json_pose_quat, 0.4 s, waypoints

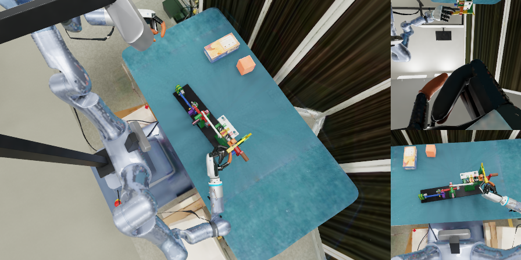R 382 -199 201, 92 12 -37, -12 99 0, 15, tips -34 96 110, -57 111 137, -43 77 79, -57 76 66, -73 78 56. L 332 305 402, 11 -99 -3, 99 11 1, 26, tips 13 94 119, 35 123 141, 30 83 80, 44 81 69, 59 84 56. Camera 197 -224 1051, 12 20 -97, 87 -50 0
{"right": {"position": [0.382, -0.199, 0.201], "rotation": [0.562, -0.050, 0.825, 0.036], "gripper": 0.015, "thumb": [-0.034, 0.096, 0.110], "index": [-0.057, 0.111, 0.137], "middle": [-0.043, 0.077, 0.079], "ring": [-0.057, 0.076, 0.066], "little": [-0.073, 0.078, 0.056]}, "left": {"position": [0.332, 0.305, 0.402], "rotation": [0.520, 0.481, 0.532, -0.464], "gripper": 0.026, "thumb": [0.013, 0.094, 0.119], "index": [0.035, 0.123, 0.141], "middle": [0.030, 0.083, 0.080], "ring": [0.044, 0.081, 0.069], "little": [0.059, 0.084, 0.056]}}

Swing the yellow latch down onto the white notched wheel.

{"right": {"rotation": [0.562, -0.049, 0.825, 0.036], "gripper": 0.024, "index": [-0.058, 0.112, 0.138]}, "left": {"position": [0.333, 0.306, 0.402], "rotation": [0.519, 0.483, 0.531, -0.464], "gripper": 0.028, "index": [0.035, 0.122, 0.141]}}
